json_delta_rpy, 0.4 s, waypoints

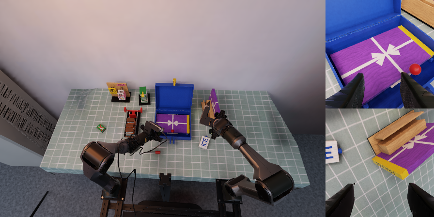R 291 -228 186, 47 -15 -87, 81 -32 49, 58. L 301 69 102, 64 -56 -52, -61 -79 11, 38. Camera -126 20 1053, 50 3 -86, 2 -100 -2

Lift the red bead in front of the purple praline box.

{"right": {"position": {"x": 0.2, "y": 0.0, "z": 0.2}, "rotation": {"roll": 0.0, "pitch": 0.0, "yaw": 0.1}, "grip": 0.59}, "left": {"position": {"x": -43.7, "y": -28.3, "z": -10.3}, "rotation": {"roll": -0.1, "pitch": -8.7, "yaw": -8.7}, "grip": 0.39}}
